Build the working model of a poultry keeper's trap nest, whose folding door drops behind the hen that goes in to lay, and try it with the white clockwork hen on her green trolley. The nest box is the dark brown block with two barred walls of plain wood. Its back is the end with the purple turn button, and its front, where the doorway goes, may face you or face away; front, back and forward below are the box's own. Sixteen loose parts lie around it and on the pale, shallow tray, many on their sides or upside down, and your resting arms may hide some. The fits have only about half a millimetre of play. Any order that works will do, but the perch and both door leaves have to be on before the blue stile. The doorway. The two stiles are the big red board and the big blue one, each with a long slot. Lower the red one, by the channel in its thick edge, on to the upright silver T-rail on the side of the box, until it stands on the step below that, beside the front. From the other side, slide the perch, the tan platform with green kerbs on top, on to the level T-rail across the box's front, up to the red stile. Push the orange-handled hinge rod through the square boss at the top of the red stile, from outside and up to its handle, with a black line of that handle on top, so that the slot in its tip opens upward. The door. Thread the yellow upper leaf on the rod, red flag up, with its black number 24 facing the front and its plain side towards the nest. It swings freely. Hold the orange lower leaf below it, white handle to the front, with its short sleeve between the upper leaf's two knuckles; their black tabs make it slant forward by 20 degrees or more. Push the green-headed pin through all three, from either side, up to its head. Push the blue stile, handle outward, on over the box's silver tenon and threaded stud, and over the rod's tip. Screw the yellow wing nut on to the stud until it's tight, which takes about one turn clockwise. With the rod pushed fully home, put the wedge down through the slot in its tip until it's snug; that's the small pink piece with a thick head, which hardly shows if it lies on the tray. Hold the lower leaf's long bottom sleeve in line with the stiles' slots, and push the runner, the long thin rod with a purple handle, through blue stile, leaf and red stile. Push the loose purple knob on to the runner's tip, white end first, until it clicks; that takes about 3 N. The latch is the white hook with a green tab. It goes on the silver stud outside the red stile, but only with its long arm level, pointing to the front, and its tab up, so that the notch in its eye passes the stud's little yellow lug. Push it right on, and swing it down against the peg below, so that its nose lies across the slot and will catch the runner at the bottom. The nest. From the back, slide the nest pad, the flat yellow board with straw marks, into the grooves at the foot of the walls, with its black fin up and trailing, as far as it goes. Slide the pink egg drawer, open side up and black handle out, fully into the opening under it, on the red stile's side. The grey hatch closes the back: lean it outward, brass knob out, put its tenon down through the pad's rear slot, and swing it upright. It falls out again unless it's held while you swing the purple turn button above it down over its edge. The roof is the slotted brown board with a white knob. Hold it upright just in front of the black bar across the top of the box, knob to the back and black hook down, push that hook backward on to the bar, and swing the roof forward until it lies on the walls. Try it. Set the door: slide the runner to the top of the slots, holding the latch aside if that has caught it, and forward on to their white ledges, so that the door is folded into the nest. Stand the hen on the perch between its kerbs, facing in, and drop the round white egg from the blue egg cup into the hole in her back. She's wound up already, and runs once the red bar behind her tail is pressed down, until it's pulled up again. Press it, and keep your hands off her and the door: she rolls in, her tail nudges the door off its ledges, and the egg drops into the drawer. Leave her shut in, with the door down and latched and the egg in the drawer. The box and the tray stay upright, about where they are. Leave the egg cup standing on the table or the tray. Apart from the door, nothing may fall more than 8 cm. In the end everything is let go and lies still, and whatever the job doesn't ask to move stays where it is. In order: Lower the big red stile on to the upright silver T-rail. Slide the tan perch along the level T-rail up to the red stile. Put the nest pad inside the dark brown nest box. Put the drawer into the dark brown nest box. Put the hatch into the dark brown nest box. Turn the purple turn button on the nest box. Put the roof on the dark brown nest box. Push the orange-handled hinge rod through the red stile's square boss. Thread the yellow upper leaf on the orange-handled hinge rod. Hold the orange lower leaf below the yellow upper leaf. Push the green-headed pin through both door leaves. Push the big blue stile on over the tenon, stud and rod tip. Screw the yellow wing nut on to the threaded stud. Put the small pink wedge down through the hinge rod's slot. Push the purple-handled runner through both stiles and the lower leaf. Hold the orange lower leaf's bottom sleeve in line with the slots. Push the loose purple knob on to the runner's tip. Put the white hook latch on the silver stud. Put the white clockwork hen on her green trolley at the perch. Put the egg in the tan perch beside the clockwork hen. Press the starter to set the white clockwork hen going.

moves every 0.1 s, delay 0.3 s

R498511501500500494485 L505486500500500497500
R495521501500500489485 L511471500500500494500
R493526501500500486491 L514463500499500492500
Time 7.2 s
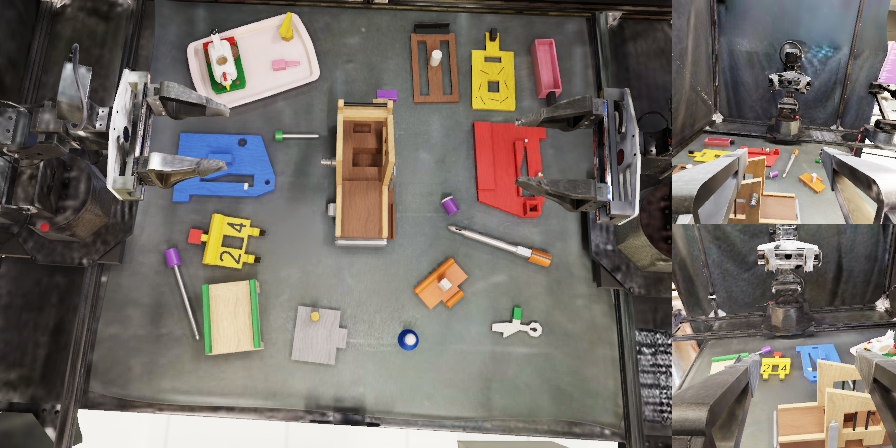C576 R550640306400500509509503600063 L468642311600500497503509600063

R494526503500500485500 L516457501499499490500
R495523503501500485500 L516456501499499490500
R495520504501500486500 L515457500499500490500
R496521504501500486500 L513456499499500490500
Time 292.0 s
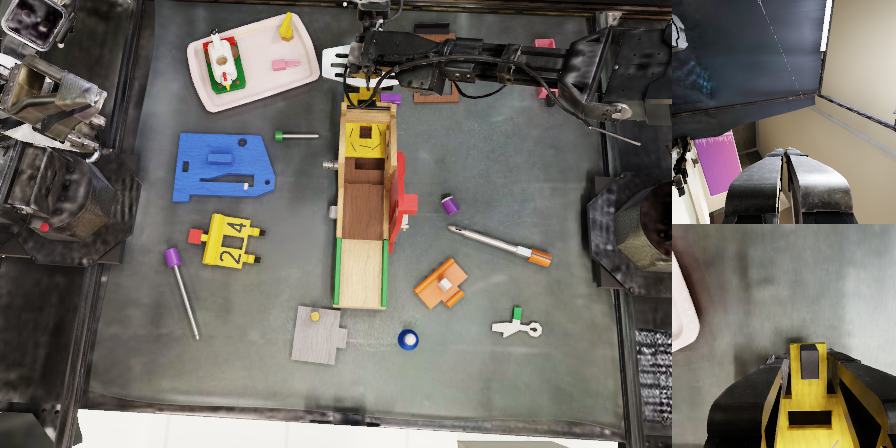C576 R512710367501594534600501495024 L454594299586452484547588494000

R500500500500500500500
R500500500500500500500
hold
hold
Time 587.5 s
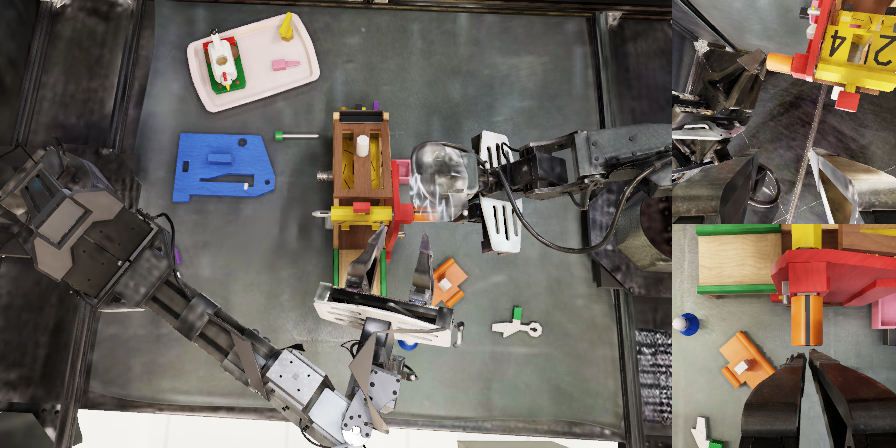C576 R535678298451587500499500600000 L520652285531528591593472477043

L510456487494511489500
L510452487494512489500
L509454490494512489500
L511453496495511488500
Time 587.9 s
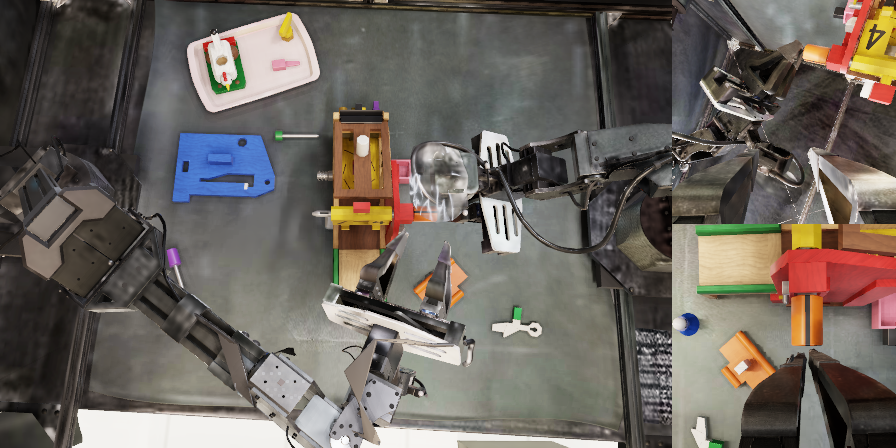C576 R535678298451587500499500600000 L525645281543528586587463468043

L514451502497511488500
L514457506498509489500
L516459515499508489500
L518462523500507489500
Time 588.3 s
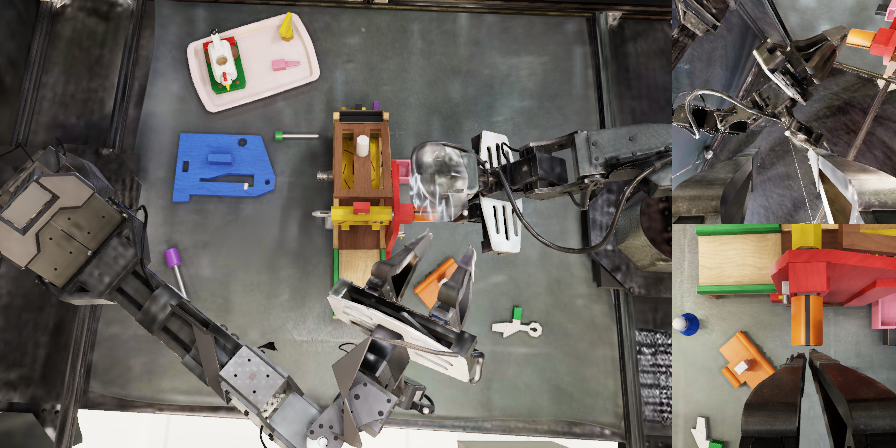C576 R535678298451587500499500600000 L530632278558525577577452457043

L520461528501507488500
L519461530501507488500
L518461528502508488500
L517460528502509488500
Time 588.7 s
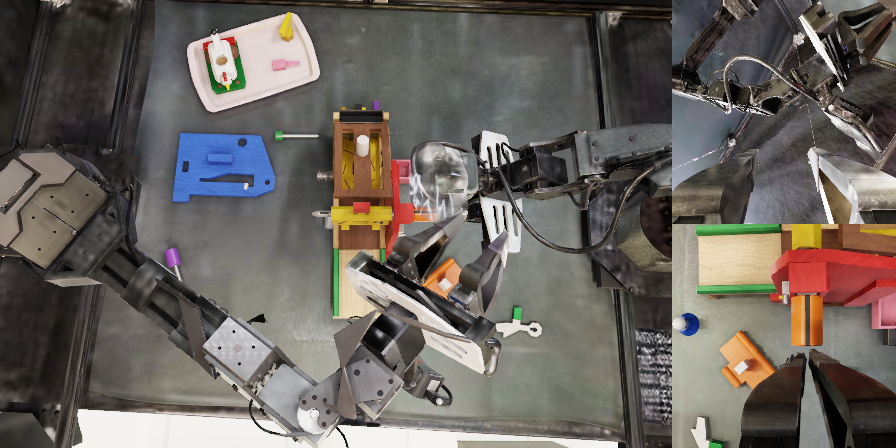C576 R535678298451587500499500600000 L536621282568517571566445449043

R510500499500499499500 L515461529503509489500
R519500497501498498500 L513459529504510489500
R525501497501498497500 L511461528504510490500
R532503493502495494500 L509461527505512490500
